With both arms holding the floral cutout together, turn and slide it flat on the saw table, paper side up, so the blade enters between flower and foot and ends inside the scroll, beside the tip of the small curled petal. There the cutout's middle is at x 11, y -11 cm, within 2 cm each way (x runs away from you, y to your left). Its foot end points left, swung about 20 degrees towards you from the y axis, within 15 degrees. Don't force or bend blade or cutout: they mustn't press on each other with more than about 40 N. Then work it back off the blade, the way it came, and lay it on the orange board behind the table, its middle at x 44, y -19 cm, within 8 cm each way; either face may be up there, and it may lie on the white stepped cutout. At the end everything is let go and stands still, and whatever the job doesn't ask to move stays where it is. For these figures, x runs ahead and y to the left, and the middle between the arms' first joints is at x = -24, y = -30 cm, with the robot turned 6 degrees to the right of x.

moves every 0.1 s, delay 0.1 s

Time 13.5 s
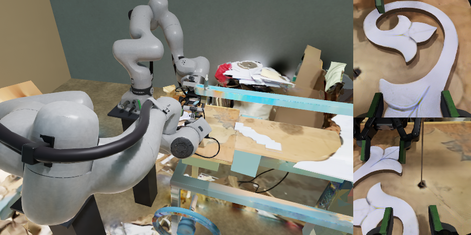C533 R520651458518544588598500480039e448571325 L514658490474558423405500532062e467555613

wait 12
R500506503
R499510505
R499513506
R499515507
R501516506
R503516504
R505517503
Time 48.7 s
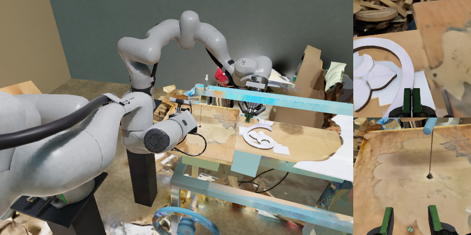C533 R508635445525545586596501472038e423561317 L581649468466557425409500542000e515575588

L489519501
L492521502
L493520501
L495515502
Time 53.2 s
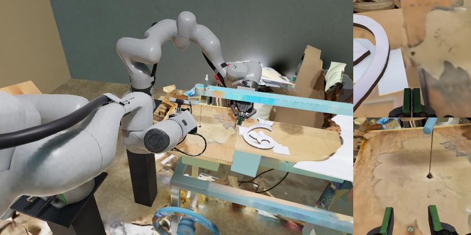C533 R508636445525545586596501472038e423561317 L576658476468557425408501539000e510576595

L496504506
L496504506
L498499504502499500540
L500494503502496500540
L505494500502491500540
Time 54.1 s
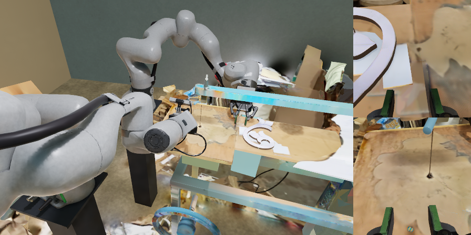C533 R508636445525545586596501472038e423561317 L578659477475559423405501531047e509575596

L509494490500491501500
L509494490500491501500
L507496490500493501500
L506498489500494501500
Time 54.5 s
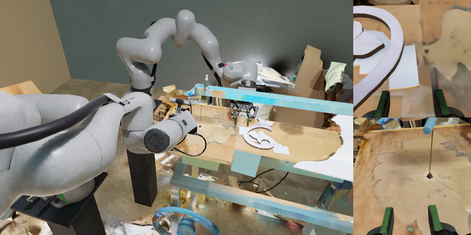C533 R508636445525545586596501472038e423561317 L579659475479559422404501526048e508574596

L507498490500495501500
L507498491500496501500
L507498492500496501500
L507498492500496501500
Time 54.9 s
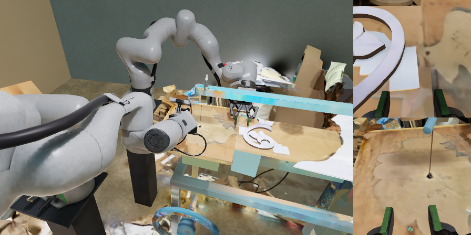C533 R508636445525545586596501472038e423561317 L579659475480559422403500525048e509574596

L507498492500496501500
L507498492500496501500
L507498492500496501500
L507498492500496501500
L507493492500496501500
L507489491500496501500
L506489487500496501500
L505490484500496501500
L504491481500497501500
L503491480
L504492483
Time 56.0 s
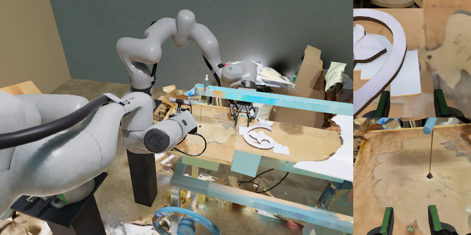C533 R508636445525545586596501472038e423561317 L578658472480559422403501525048e509574595

L504493485500497501500
L505495487500497501500
L505497489500497501500
L504499490500497501500
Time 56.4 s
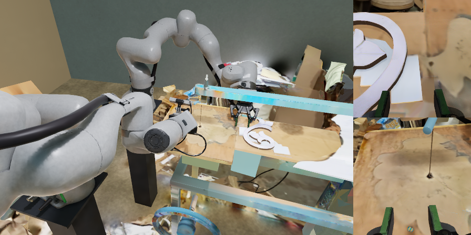C533 R508636445525545586596501472038e423561317 L578658471480559421403501525048e510574594

L504501490500497501500
L504502490500497501500
L504502490500497501500
L504502490500497501500
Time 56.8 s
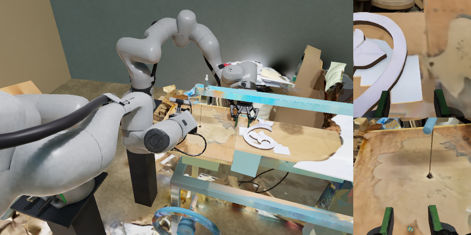C533 R508636445525545586596501472038e423561317 L578658471481559421403501525048e510574594

L504502491500497501500
L504502491500497501500
L504501491
L504501491
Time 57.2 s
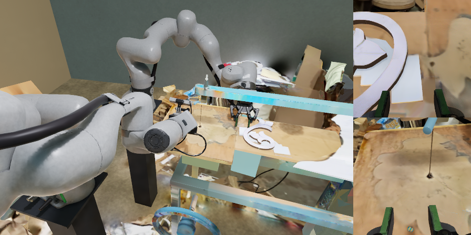C533 R508636445525545586596501472038e423561317 L578659471481559421403501524048e510574594

L504501491
L504501491
L503492495500500502500
L502483499499503502500
L503480497498510503485
L505477495497516503485
L510478491495520503488
L514480484494521504500
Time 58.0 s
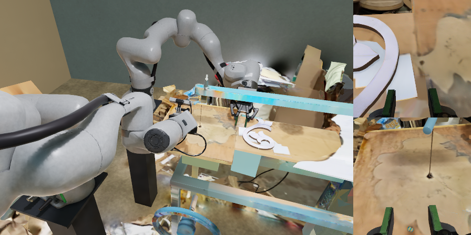C533 R508636445525545586596501472038e423561317 L576656473469560426407499537033e512574592

L515483479492521505500
L515486476491522505500
L515488476490522506500
L515488477489522506500
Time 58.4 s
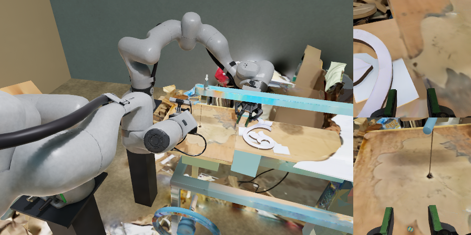C533 R508636445525545586596501472038e423561317 L577655471453558433417498556033e518577584

L515489478489520507500
L515490478490518507500
L514491480491513506500e522521445
L514492481492509505500e518516450
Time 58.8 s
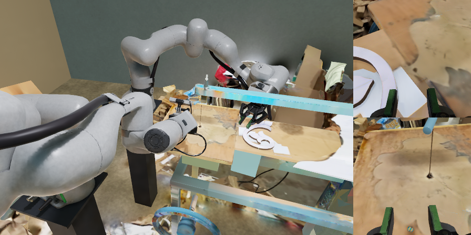C533 R508636445525545586596501472038e423561317 L579654468437554444432498573033e526582570

L513493483493507505500
L512492485494506504500
L511492487494503504500
L508493488494501504500
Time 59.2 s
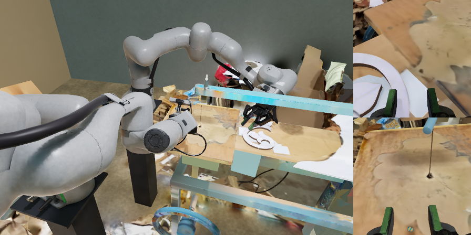C533 R508636445525545586596501472038e423561317 L581654466431552449439498579033e530584560

L506494490494500504500
L504494492495499504500
L504494492495499504500
L503493492495499504500
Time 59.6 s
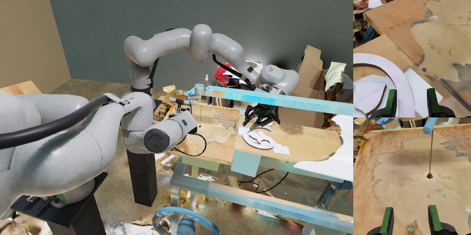C533 R508636445525545586596501472038e423561317 L582654465430551449440499580033e531586557

L503495492496499503500
L502497494497499502500
L502498496
L501498499
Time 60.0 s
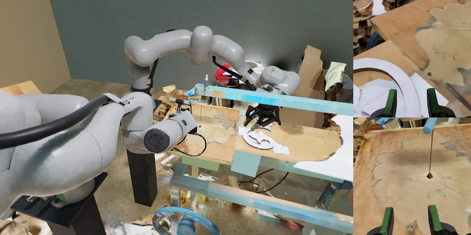C533 R508636445525545586596501472038e423561317 L583653463429547447440500580033e531587555

L500498500
L500498501
L499498500
hold
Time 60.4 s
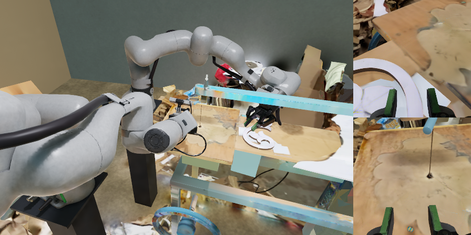C533 R508636445525545586596501472038e423561317 L583653463429546446439500580033e531588554

hold
hold
hold
hold
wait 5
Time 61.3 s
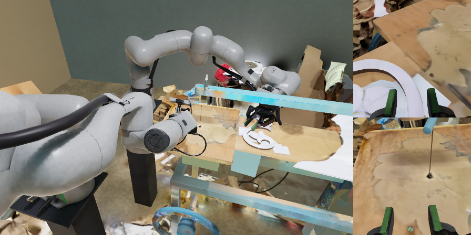C533 R508636445525545586596501472038e423561317 L583653463429546446439500580033e531588555

hold
hold
hold
hold
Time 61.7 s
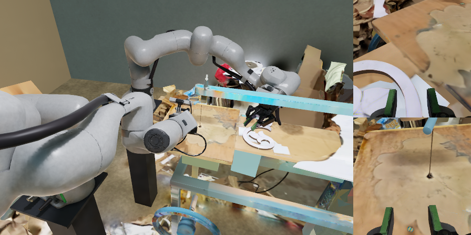C533 R508636445525545586596501472038e423561317 L582652463429546446440500580033e531588555

hold
L500504500501499499500
L498507499501498499500
L497509499501497499500
L498511500
L499512500e500495500
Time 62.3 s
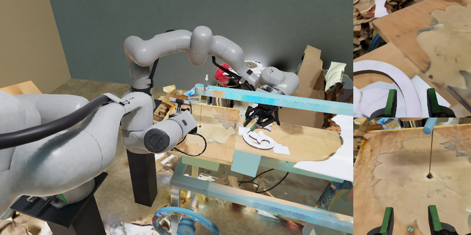C533 R508636445525545586596501472038e423561317 L582653462430546445438501579033e531588556

L500513500e501495496
L501510500
L502506499
L503502499
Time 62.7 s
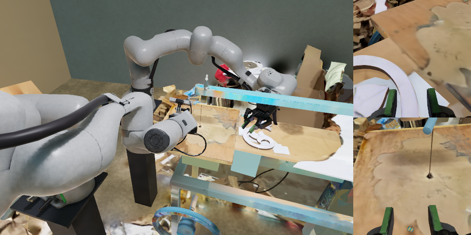C533 R508636445525545586596501472038e423561317 L581656463430545445438499578033e531588558

L503501498
L503501499
L503501499
L502501499
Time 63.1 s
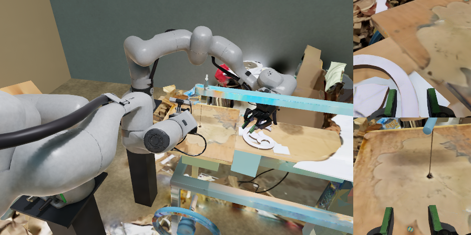C533 R508636445525545586596501472038e423561317 L581657463431545444437500578033e531587557

hold
hold
hold
hold
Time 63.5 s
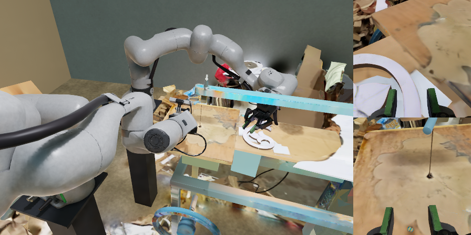C533 R508636445525545586596501472038e423561317 L582656462431547445438500578033e531586556

hold
hold
hold
hold
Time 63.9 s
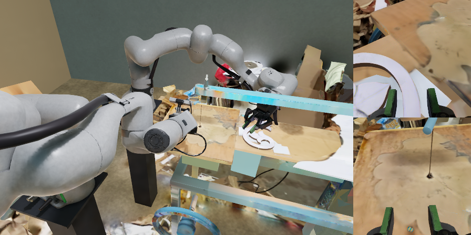C533 R508636445525545586596501472038e423561317 L582657463431547445438500578033e531586556

hold
L500500499500500501468
L500500500500500501468
L500500500500500501470
L500500500500500501480
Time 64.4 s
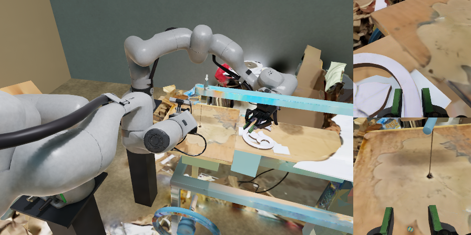C533 R508636445525545586596501472038e423561317 L582657463431547445438500578020e531586556

L500500500500500501480
L500500500500500501480
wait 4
L500501500
L501502500
L500503502
L499503505500501500490
L497503509500502500490
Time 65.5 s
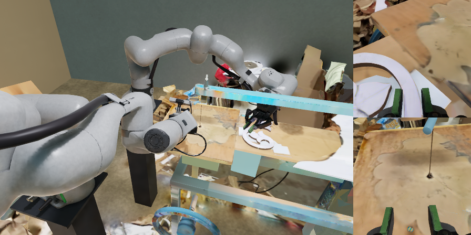C533 R508636445525545586596501472038e423561317 L582657463431546445438500578020e531586556

L495503513
L494503517500504499490e499492503
L494503520500504499490e499491505
L495503518500504498490
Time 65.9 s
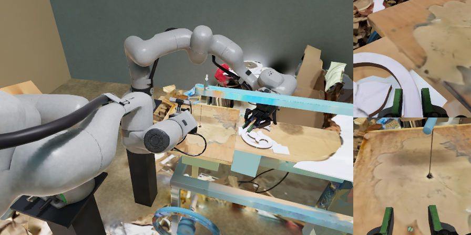C533 R508636445525545586596501472038e423561317 L580657464429544445439500579020e531587556

L495504520501504497490
L495504521502505497490
L495504522502505497490
L495504523502505497490
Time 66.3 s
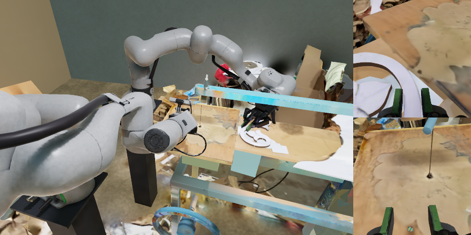C533 R508636445525545586596501472038e423561317 L579656466428543446440500580020e531587557

L495504523502505496490
L496504521503504496490
L497504519503504496490
L496504518503504496490
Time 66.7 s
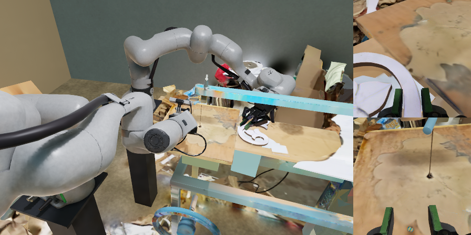C533 R508636445525545586596501472038e423561317 L579656469427543447442500581020e530586558

L497504516503504496490
L497504515503503496490
L497504514503503496490
L497504513503503496490
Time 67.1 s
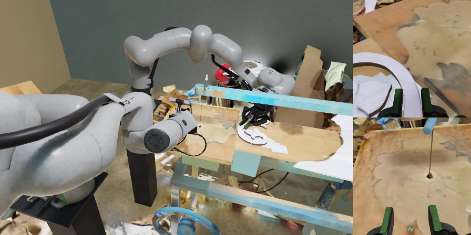C533 R508636445525545586596501472038e423561317 L578657470426543448442500582020e530586558

L497504513503503496490
L497504513503503496490
L497504512503503496490
L498504510502502497490
L498504507501502497490
L498503504
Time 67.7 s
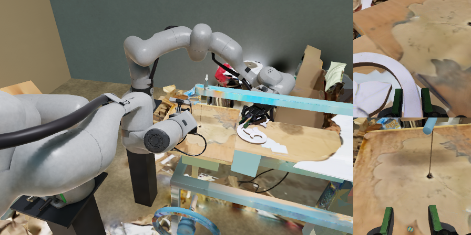C533 R508636445525545586596501472038e423561317 L578657473426545450444500583020e530584559

L499503502
L499503500
L500503499
L500503499
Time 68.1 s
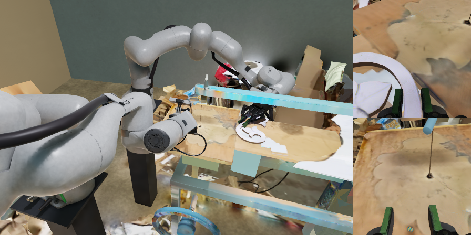C533 R508636445525545586596501472038e423561317 L578657473426546451445500583020e530583559

L500503499
L500503499
L500503499
L500503499
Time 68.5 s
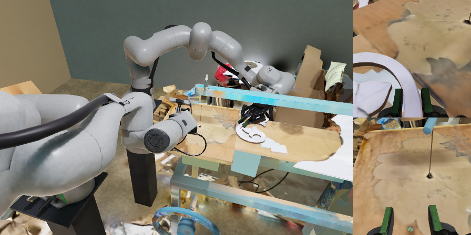C533 R508636445525545586596501472038e423561317 L578657474426546451445501583020e530583560

L500496499
L500489498
L508486486501493500490
L515484475500487501490
L515484475500486501490
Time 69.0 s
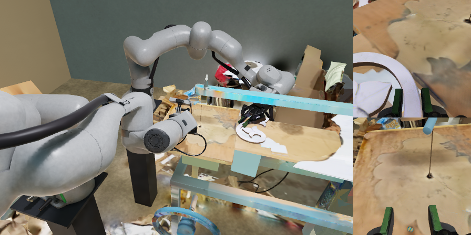C533 R508636445525545586596501472038e423561317 L578657473428548450443501583020e530582560

L516484470499481503490
L515485469498478504490
L512485474497481504490
L510485476497483505490
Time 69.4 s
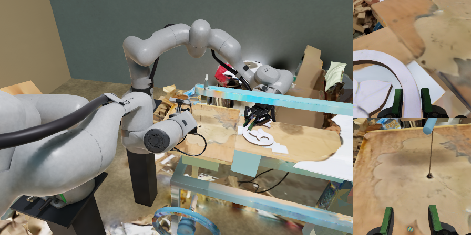C533 R508636445525545586596501472038e423561317 L583657466438550440431501572020e529580563

L510486477497484505490
L510486475497485504490
L510486476497486504490
L508486479498489504490
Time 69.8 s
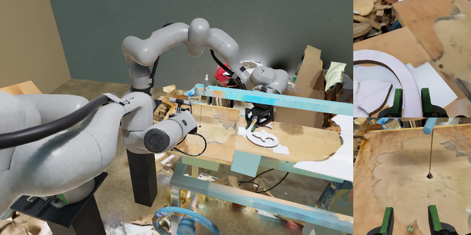C533 R508636445525545586596501472038e423561317 L585657463445550433423502564020e527579567

L508487481498491504490
L509487481498492504490
L510487481497493504490
L510487481497493505490
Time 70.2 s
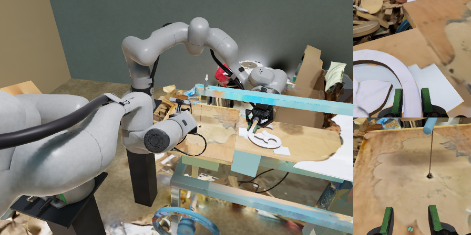C533 R508636445525545586596501472038e423561317 L586657461448550431420502561020e527579568

L509487483497494505490
L508487484497494505490
L507487484497495505490
L507487485497495505490
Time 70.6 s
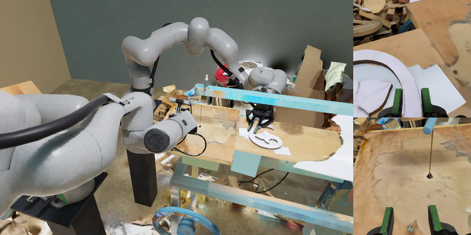C533 R508636445525545586596501472038e423561317 L587657460449550430420502560020e527579567

L507487485497495505490
L507487485497495505490
L506488487497496504490
L505491491498498503490
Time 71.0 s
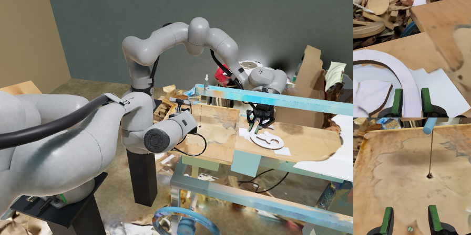C533 R508636445525545586596501472038e423561317 L587655457450548428418500557020e527579567

L505494496
L505496499
L503498501
hold
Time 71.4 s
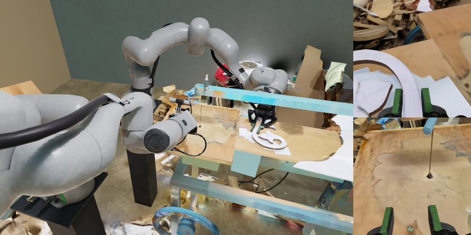C533 R508636445525545586596501472038e423561317 L588654456451547427417500556020e528579566

hold
L498500501
hold
hold
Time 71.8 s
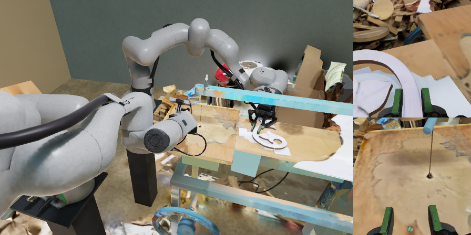C533 R508636445525545586596501472038e423561317 L589654456450546427417499556020e528580566

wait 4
L500505501
L500510501
L500513501
L500515501
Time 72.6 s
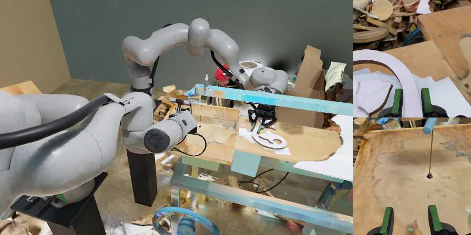C533 R508636445525545586596501472038e423561317 L588654456450546427417499556020e528580566

L500514501
L501513501
L501510504
L501510506501502498490
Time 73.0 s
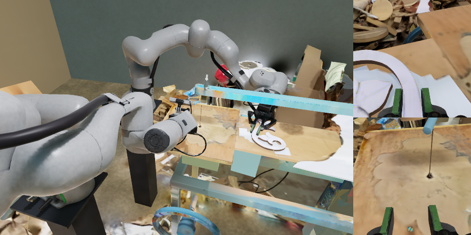C533 R508636445525545586596501472038e423561317 L588655456450545426417499556020e528581566

L501510510501503498490
L501510513501504498490
L501510516501504498490
L501509517501505497490
L501509517501505497490
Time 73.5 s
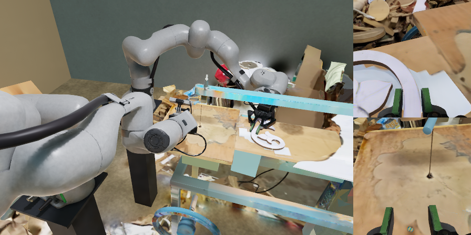C533 R508636445525545586596501472038e423561317 L588656458448545427419499558020e528582566

L501509517501505498490
L501508513501504498490
L501508512501504498490
L501509511501504498490
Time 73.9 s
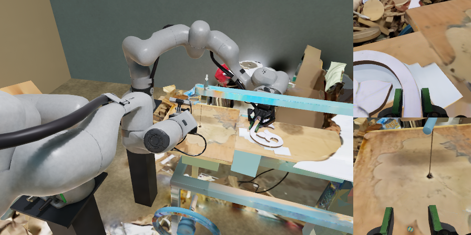C533 R508636445525545586596501472038e423561317 L588656462445545429421499561020e528582566

L501509510501504498490
L501509510502503497490
L501509510502503497490
L501509509502503497490
